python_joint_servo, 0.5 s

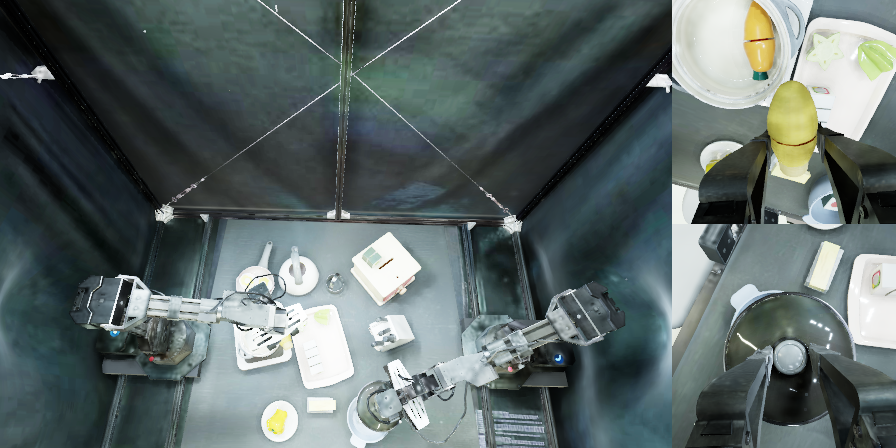R joints 23 -13 40 1 25 -2, -157 -115 157, -25 55 -80, 91 42 0, 26. L joints 0 -5 21 2 71 -124, 1 139 161, 3 -4 -100, 54 -84 5, 30. Camera -196 14 1241, 44 0 -90, 2 -100 2
right.servo_j([0.401, -0.235, 0.692, 0.024, 0.444, -0.039])
right.gripper.move(0.026)
left.servo_j([-0.001, -0.079, 0.374, 0.033, 1.232, -2.165])
left.gripper.move(0.030)

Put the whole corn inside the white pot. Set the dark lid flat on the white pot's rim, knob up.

right.servo_j([0.325, -0.161, 0.588, -0.005, 0.475, 0.005])
right.gripper.move(0.021)
left.servo_j([0.022, -0.233, 0.548, 0.017, 1.251, -2.178])
left.gripper.move(0.024)
